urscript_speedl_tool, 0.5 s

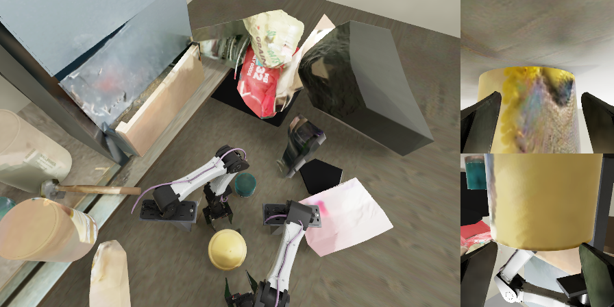R 18 1084 -30, -26 56 79, -95 0 -32, 86. L -55 1183 206, 18 90 -39, 92 -2 38, 83. Camera 1234, -1 89 46, 100 1 0

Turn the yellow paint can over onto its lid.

speedl(in_tool([0.012, -0.007, 0.010, 0.01, 0.00, 0.02]), a=5) # right
rq_move(0) # right
speedl(in_tool([-0.009, -0.014, 0.003, 0.05, -0.02, 0.05]), a=5) # left
rq_move(13) # left
